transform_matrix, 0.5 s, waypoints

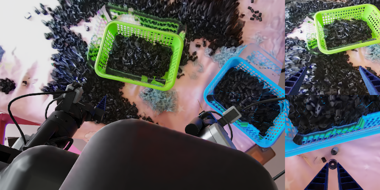R 263 -226 61, 38 -28 -88, -58 -82 1, 18. L 235 219 157, 79 -12 -60, -15 -99 0, 103. Camera 139 9 1035, 15 5 -99, 29 -96 0
right matrix: 0.723 -0.577 0.381 0.263 -0.504 -0.817 -0.280 -0.226 0.473 0.011 -0.881 0.061; gripper: 0.018
left matrix: 0.589 -0.153 0.793 0.235 -0.090 -0.988 -0.123 0.219 0.803 0.001 -0.596 0.157; gripper: 0.103

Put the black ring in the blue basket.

right matrix: 0.831 -0.492 0.260 0.303 -0.467 -0.871 -0.156 -0.227 0.303 0.008 -0.953 0.148; gripper: 0.000
